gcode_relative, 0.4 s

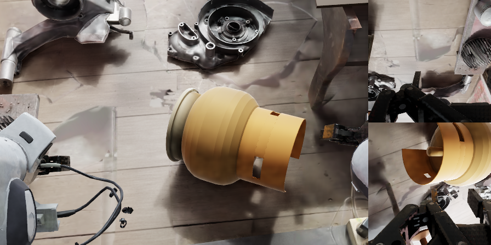R 379 -323 262, 53 31 -79, 8 91 41, 45. L 350 278 307, 46 0 -89, 2 100 1, 87. Camera -117 42 1144, 54 -6 -84, -10 -99 0

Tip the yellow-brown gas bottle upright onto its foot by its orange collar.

T1 G91 G1 X19.6 Y-10.2 Z-37.5 A16.3 B-1.0 C-2.5 S45.0
T2 G91 G1 X0.0 Y0.0 Z0.0 A0.0 B0.0 C0.0 S87.8
